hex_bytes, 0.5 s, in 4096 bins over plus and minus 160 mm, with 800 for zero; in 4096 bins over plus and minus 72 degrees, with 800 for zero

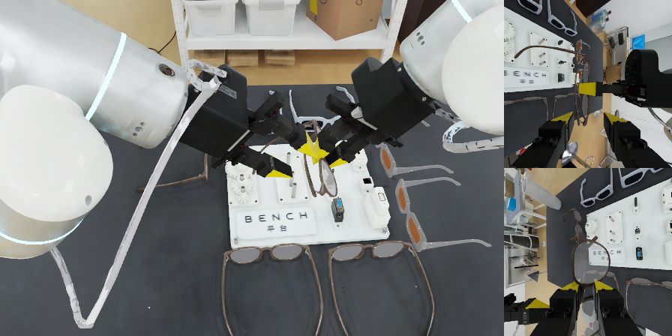R 105 455 410, -57 82 0, 82 57 2, 16. L 59 409 366, 80 60 4, 60 -80 2, 44. Camera 685, 0 76 65, 100 0 0

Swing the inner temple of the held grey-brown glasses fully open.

800805802800800800FFF8868C59C56D779C7FB79C
